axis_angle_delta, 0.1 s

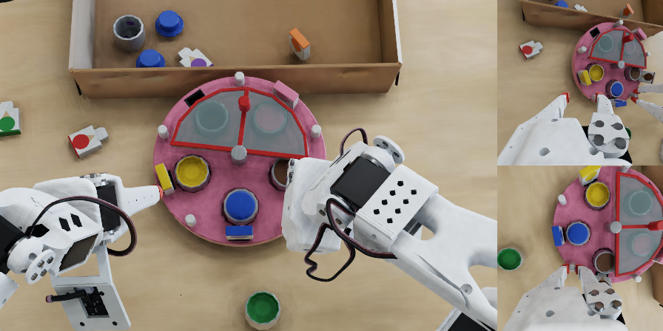R 141 -54 43, 25 21 -94, 96 -19 21, 8. L 143 76 78, 48 -38 -79, -12 -92 37, 31. Camera -120 -2 700, 42 -3 -91, -4 -100 1

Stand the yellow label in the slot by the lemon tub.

right position: -0.7 1.5 -0.3; rotation: -0.33 0.04 0.94 11.6; gripper: 0.0
left position: 0.0 1.0 0.6; rotation: -0.44 0.37 0.82 22.5; gripper: 3.1
